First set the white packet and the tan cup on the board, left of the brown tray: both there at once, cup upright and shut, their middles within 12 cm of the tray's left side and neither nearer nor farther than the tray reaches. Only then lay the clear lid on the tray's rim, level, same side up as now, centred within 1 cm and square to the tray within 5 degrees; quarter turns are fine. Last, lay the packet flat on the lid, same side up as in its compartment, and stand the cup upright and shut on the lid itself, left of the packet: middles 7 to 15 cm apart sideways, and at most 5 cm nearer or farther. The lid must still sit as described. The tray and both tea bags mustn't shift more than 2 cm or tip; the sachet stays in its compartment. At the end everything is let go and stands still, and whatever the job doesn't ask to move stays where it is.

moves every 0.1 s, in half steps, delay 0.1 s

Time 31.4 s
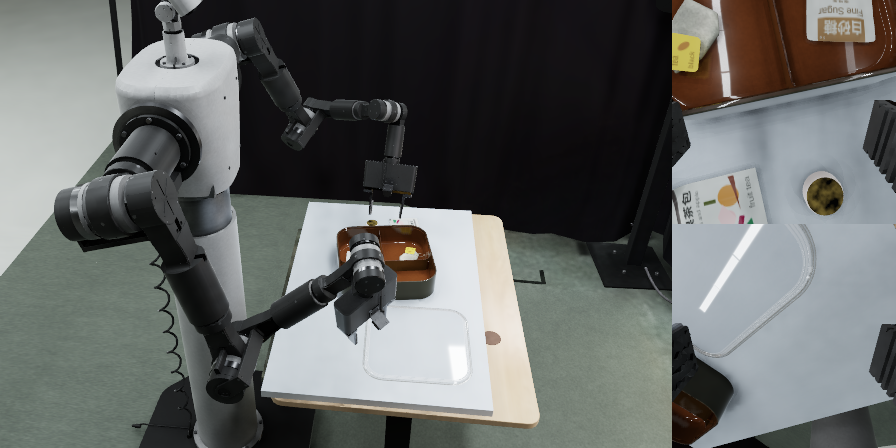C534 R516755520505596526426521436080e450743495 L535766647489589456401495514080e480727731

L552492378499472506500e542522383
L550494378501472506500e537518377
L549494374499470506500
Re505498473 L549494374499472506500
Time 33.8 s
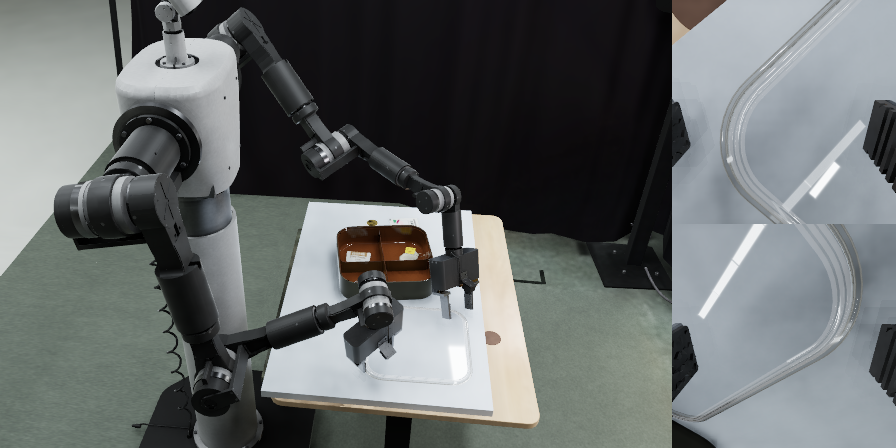C534 R522781524507597525425521438080e441747490 L574781561509590458425479438080e504708650

R505512506 L496512502
R509504509 L491506495
R513500513 L487502489
R514500515e515494494 L485500490
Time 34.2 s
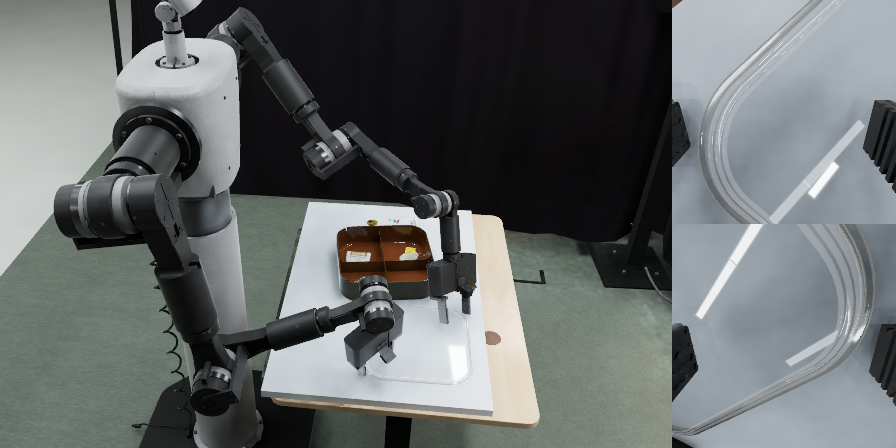C534 R522784525506597525425520437080e440747490 L573783561509591459425479437080e505707651

R513498513e515494492 L485500490e507498507
R509492505 L491494493e511492511
R504482504 L498486500
R502472504 L500474498
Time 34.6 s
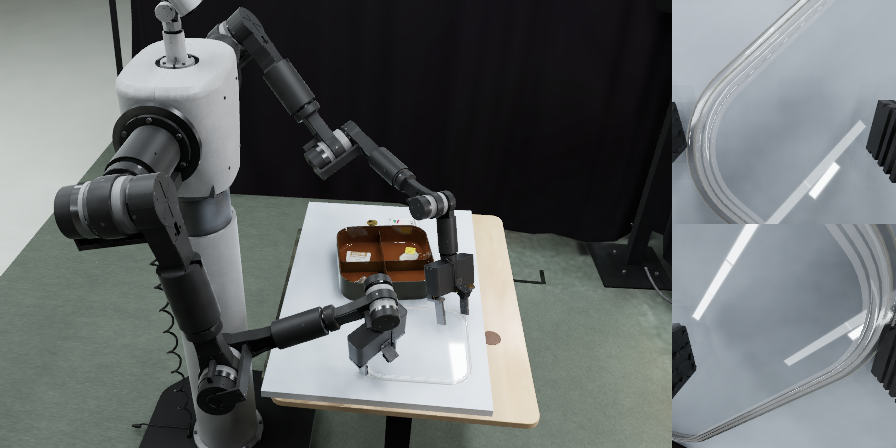C534 R523785526504597524424518438082e443746490 L572783560510591460425480437083e506707652

R502466504 L500466498
R504478502 L500478496
R504492502 L500494496
L498500496
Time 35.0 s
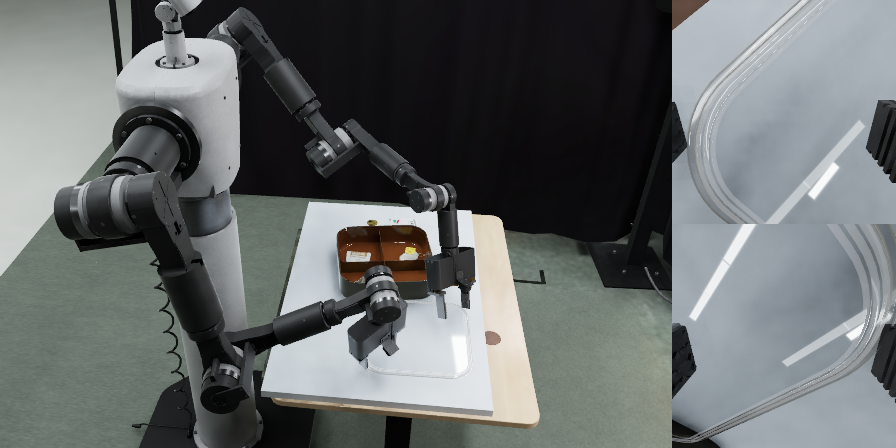C534 R523780527504597524424518437082e444745490 L572778560510591460425480437083e507706654

L496500498
L496498498
L498498496
L498500496
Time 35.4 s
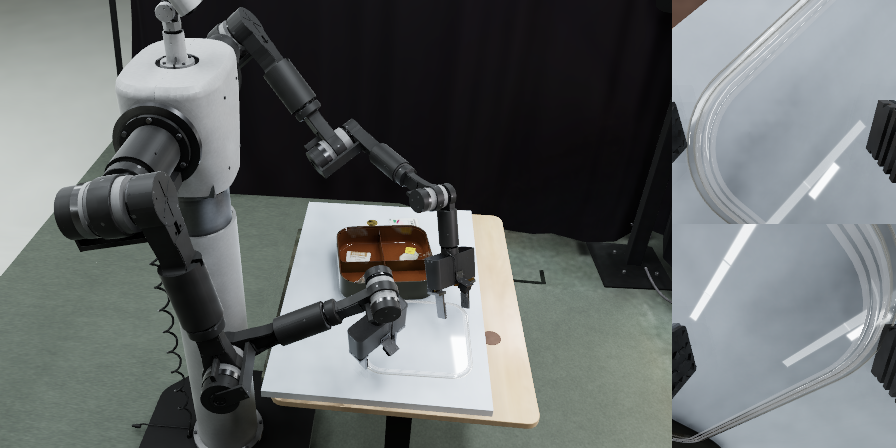C534 R523780527504597524424519437082e445745490 L572778560510591460425480437083e507706654

L498500496
L498498496
hold
L498500496
L498500496
L498498496
R502472504 L498472496
R502444504 L498444498
R503424512 L499424506
R502416520 L496418517
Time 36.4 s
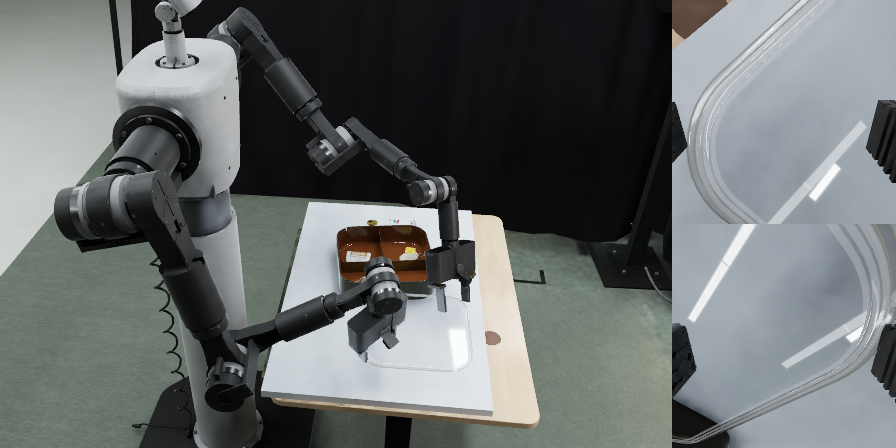C534 R522773527503597524424518437082e447744491 L571771561510591460425480437083e508706656

R496440557502498498500 L488442556498498498500
R491470589502494498500 L479472591498496498500
R481488607502492500500 L474498613500494500500
R481494611502492500500 L474506617500492502500
